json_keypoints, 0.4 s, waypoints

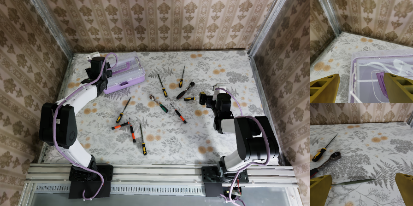R 384 -286 87, 91 0 -42, 0 -100 -1, 93. L 486 300 180, 81 34 -49, 37 -93 -2, 61. Camera -150 -38 954, 48 5 -87, 2 -100 -5
{"right": {"points": [274.7, -286.1, 137.1, 383.8, -229.3, 87.5, 383.5, -342.3, 86.2]}, "left": {"points": [389.1, 259.3, 238.7, 501.0, 261.9, 179.3, 470.7, 337.3, 181.2]}}

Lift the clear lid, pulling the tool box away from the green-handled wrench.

{"right": {"points": [274.7, -286.1, 137.2, 383.9, -229.3, 87.7, 383.6, -342.3, 86.4]}, "left": {"points": [396.2, 264.6, 232.7, 506.2, 266.0, 169.8, 475.3, 341.5, 170.3]}}
